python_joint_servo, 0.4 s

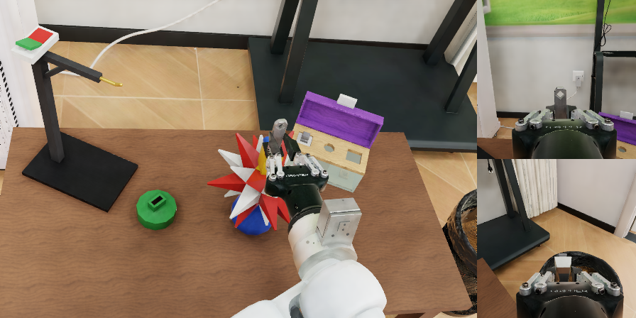R joints -11 8 -65 119 103 26 71, 424 -513 416, 57 -59 -57, -71 -70 0, 25. L joints 54 -79 31 -114 -25 23 -73, 489 -27 533, 98 5 -17, 5 -100 1, 20. Camera 3 199 1130, 58 -21 -79, -13 -98 16
right.servo_j([-0.197, 0.147, -1.127, 2.081, 1.790, 0.448, 1.237])
right.gripper.move(0.025)
left.servo_j([0.942, -1.386, 0.547, -1.985, -0.441, 0.397, -1.280])
left.gripper.move(0.020)

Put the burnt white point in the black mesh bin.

right.servo_j([-0.179, 0.210, -1.098, 1.954, 1.881, 0.492, 1.303])
right.gripper.move(0.018)
left.servo_j([0.946, -1.385, 0.546, -1.983, -0.447, 0.404, -1.280])
left.gripper.move(0.000)
